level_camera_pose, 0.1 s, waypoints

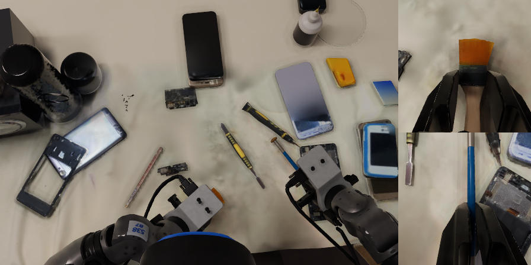R 193 929 98, -33 84 43, 80 1 60, 7. L 7 933 43, 43 81 40, 67 1 -75, 26. Camera 958, 0 98 19, 100 0 0
R548732274467584543580501560007 L502733261543581540567501425026

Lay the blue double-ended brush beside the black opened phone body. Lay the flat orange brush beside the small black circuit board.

R550734274469585542581500559000 L502735259542582538567500426019
